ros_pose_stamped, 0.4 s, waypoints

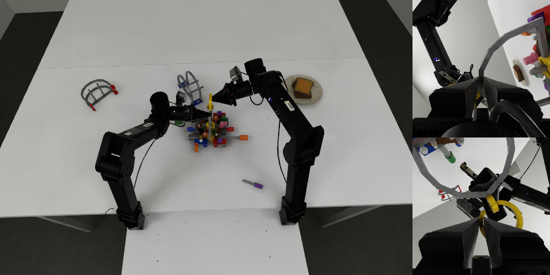R 384 -18 209, -8 95 -29, -89 7 45, 7. L 339 3 169, -9 -100 0, 40 -3 -92, 8. Camera -170 9 908, 49 0 -87, -3 -100 -2
right_pose: {position: {x: 0.3838, y: -0.0181, z: 0.2089}, orientation: {x: -0.443, y: 0.672, z: 0.520, w: 0.287}}
right_gripper: {position: 0.0066}
left_pose: {position: {x: 0.3394, y: 0.0028, z: 0.1690}, orientation: {x: 0.175, y: 0.686, z: -0.697, w: 0.114}}
left_gripper: {position: 0.0079}

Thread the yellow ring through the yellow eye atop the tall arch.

right_pose: {position: {x: 0.3882, y: -0.0183, z: 0.2137}, orientation: {x: -0.504, y: 0.638, z: 0.458, w: 0.359}}
right_gripper: {position: 0.0000}
left_pose: {position: {x: 0.3394, y: 0.0028, z: 0.1688}, orientation: {x: 0.174, y: 0.687, z: -0.697, w: 0.114}}
left_gripper: {position: 0.0000}
